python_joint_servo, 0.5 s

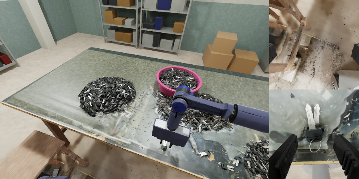R joints 4 75 6 -80 72 88 88, 513 -160 47, 0 0 -100, -38 -92 0, 39. L joints 73 89 -78 -81 9 46 -17, 443 435 -234, 51 1 -86, 2 -100 0, 82. Base. Camera 217 0 670, 75 -1 -66, 0 -100 1
right.servo_j([0.068, 1.316, 0.101, -1.403, 1.255, 1.535, 1.534])
right.gripper.move(0.039)
left.servo_j([1.272, 1.552, -1.367, -1.419, 0.163, 0.797, -0.304])
left.gripper.move(0.082)
base.move(0.000, 0.000, 0.000)

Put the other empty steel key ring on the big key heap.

right.servo_j([0.090, 1.311, 0.112, -1.421, 1.274, 1.558, 1.542])
right.gripper.move(0.038)
base.move(0.000, 0.000, -0.001)
